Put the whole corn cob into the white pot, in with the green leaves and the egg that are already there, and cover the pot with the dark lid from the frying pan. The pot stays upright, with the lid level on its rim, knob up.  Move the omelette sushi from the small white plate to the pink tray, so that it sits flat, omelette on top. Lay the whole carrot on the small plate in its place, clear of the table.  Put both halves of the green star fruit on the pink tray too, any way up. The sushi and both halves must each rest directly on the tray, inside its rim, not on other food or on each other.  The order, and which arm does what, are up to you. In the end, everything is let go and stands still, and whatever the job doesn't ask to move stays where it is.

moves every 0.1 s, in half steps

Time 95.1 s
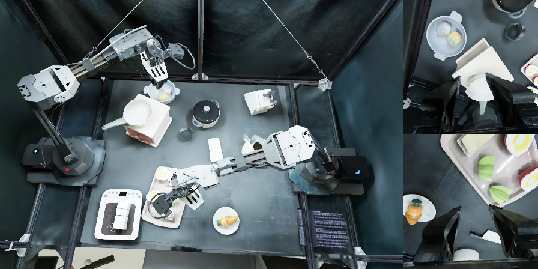C566 R497736303500600505437497577044 L466707398501600500549500413042

R514476498
R507486496
R505486495
R505486495
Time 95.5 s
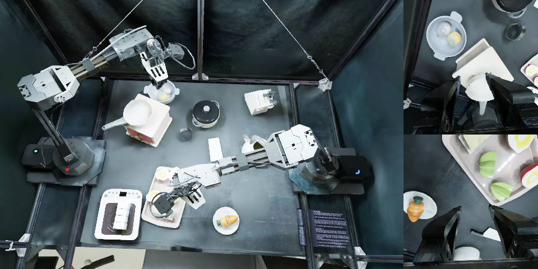C566 R498736303501600505437497577044 L466707398501600500549500413042

R503486495
R503486495
R503486495
R503486495
R501486496
R501486496
R503486495
R503486495
R503486495
R501488496
R501494496
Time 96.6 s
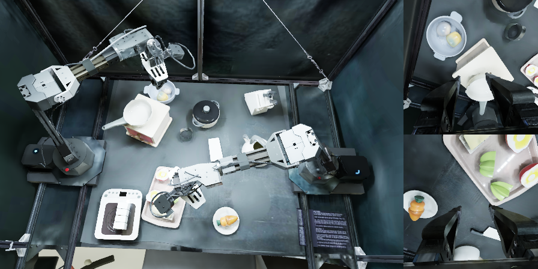C566 R498734303501600504437497577044 L466707398501600500549500413042

R501496496
R501494498
R501498496
R501496496
R501494496
R501498498
R501496496
R501494496
R501498496
R501498498
R501496496
R501496496
R501496496
R501496496
R501496496
R501496496
R501494496
R501494496
R501498498
R501498498
hold
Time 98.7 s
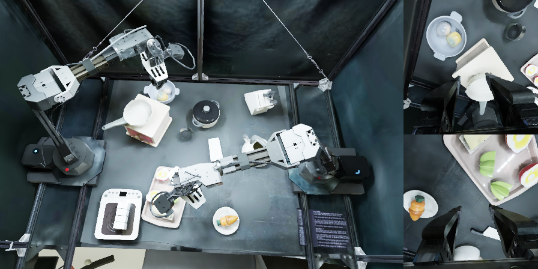C566 R498734303500600504437497577044 L466707398501600500549500413042

hold
R501498496
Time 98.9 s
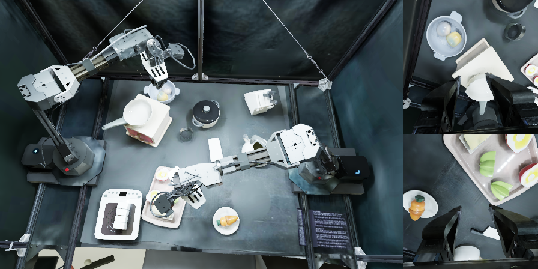C566 R498734303500600504437497577044 L466707398501600500549500413042

done
